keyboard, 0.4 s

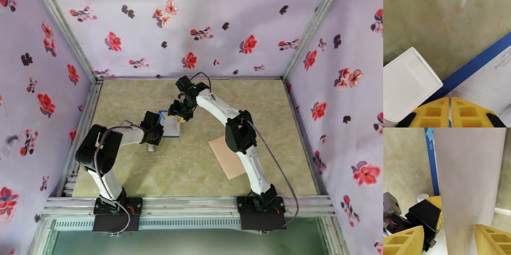R -76 851 566, -52 86 -1, 85 52 -6, 44. L -158 947 527, 20 86 47, 34 -51 79, 0. Camera 960, 0 86 51, 100 0 0

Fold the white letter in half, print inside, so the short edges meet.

R> a13 f3 j1 x1 L> r1 w1
